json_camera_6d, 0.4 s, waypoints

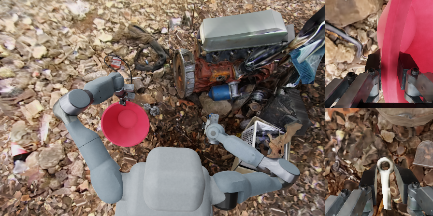R 296 110 1381, 6 -6 100, 99 16 -5, 24. L -249 -25 1387, 1 40 92, 2 92 -40, 17. Camera 1577, 1 -36 -93
{"right": {"position": [0.296, 0.110, 1.381], "rotation": [0.158, -0.985, -0.067, 0.985, 0.161, -0.053], "gripper": 0.024}, "left": {"position": [-0.249, -0.025, 1.387], "rotation": [1.000, -0.018, -0.001, 0.016, 0.917, -0.399], "gripper": 0.017}}

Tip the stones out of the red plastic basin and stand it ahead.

{"right": {"position": [0.296, 0.109, 1.380], "rotation": [0.158, -0.985, -0.067, 0.985, 0.161, -0.053], "gripper": 0.000}, "left": {"position": [-0.212, 0.025, 1.405], "rotation": [0.976, -0.200, 0.081, 0.210, 0.791, -0.575], "gripper": 0.000}}
